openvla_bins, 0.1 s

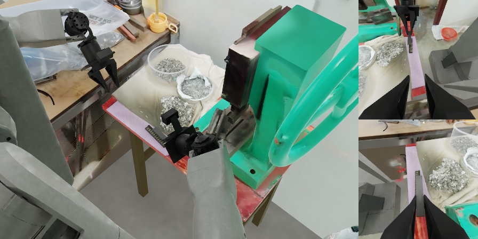R -33 60 1161, -51 -9 86, 76 -51 40, 16. L -207 -101 1199, 47 87 16, -78 49 -39, 33. Camera 1004, 1 -60 -80

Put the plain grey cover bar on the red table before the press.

131 130 126 128 132 134 28 128 128 128 128 128 128 97
